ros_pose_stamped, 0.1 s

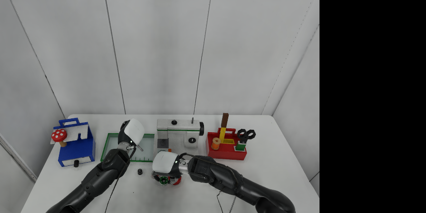R 405 -6 52, -28 6 -96, 32 95 -3, 34, tips -60 125 174, -54 182 167, -41 122 106, -59 127 97, -85 124 93. L 583 159 130, 55 50 -67, 77 -61 18, 23, tips -6 130 184, -6 174 180, 5 124 115, 24 130 113, 45 130 116. Camera 9 5 828, 74 1 -67, 0 -100 -1
right_pose: {position: {x: 0.4054, y: -0.0056, z: 0.0523}, orientation: {x: -0.164, y: -0.976, z: -0.009, w: 0.143}}
right_gripper: {position: 0.0339}
right_thumb: {thumb_x: -0.0598, thumb_y: 0.1253, thumb_z: 0.1738}
right_index: {index_x: -0.0544, index_y: 0.1823, index_z: 0.1666}
right_middle: {middle_x: -0.0407, middle_y: 0.1219, middle_z: 0.1057}
right_ring: {ring_x: -0.0585, ring_y: 0.1272, ring_z: 0.0973}
right_little: {little_x: -0.0852, little_y: 0.1238, little_z: 0.0927}
left_pose: {position: {x: 0.5829, y: 0.1585, z: 0.1295}, orientation: {x: -0.806, y: -0.431, z: -0.393, w: 0.097}}
left_gripper: {position: 0.0233}
left_thumb: {thumb_x: -0.0057, thumb_y: 0.1303, thumb_z: 0.1845}
left_index: {index_x: -0.0057, index_y: 0.1739, index_z: 0.1795}
left_middle: {middle_x: 0.0047, middle_y: 0.1237, middle_z: 0.1147}
left_ring: {ring_x: 0.0235, ring_y: 0.1297, ring_z: 0.1128}
left_little: {little_x: 0.0446, little_y: 0.1301, little_z: 0.1163}

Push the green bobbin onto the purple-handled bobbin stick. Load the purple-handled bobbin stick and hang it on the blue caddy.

right_pose: {position: {x: 0.3849, y: -0.0004, z: 0.0209}, orientation: {x: -0.139, y: -0.979, z: -0.004, w: 0.151}}
right_gripper: {position: 0.0000}
right_thumb: {thumb_x: -0.0599, thumb_y: 0.1252, thumb_z: 0.1738}
right_index: {index_x: -0.0544, index_y: 0.1821, index_z: 0.1666}
right_ring: {ring_x: -0.0585, ring_y: 0.1273, ring_z: 0.0972}
right_little: {little_x: -0.0852, little_y: 0.1238, little_z: 0.0926}
left_pose: {position: {x: 0.5678, y: 0.1613, z: 0.1373}, orientation: {x: -0.795, y: -0.380, z: -0.458, w: 0.118}}
left_gripper: {position: 0.0000}
left_thumb: {thumb_x: -0.0057, thumb_y: 0.1302, thumb_z: 0.1845}
left_index: {index_x: -0.0057, index_y: 0.1737, index_z: 0.1795}
